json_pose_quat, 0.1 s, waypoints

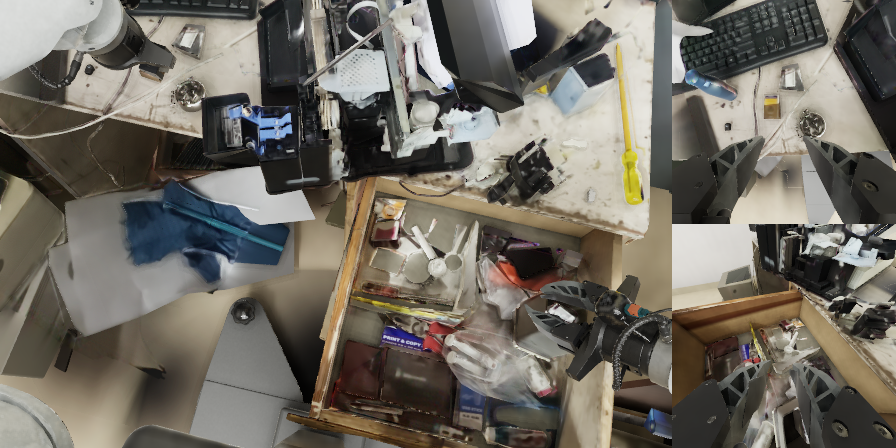R 306 -259 50, 32 69 -65, 91 -42 0, 29. L 503 370 100, 30 8 -95, -8 -99 -11, 47. Camera 113 -19 786, 30 8 -95, 24 -97 0
{"right": {"position": [0.306, -0.259, 0.050], "rotation": [0.228, -0.766, -0.487, -0.353], "gripper": 0.029}, "left": {"position": [0.503, 0.370, 0.100], "rotation": [0.050, -0.986, 0.047, -0.150], "gripper": 0.047}}

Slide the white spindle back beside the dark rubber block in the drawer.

{"right": {"position": [0.328, -0.216, 0.004], "rotation": [0.188, -0.814, -0.443, -0.326], "gripper": 0.026}, "left": {"rotation": [0.049, -0.986, 0.049, -0.151]}}
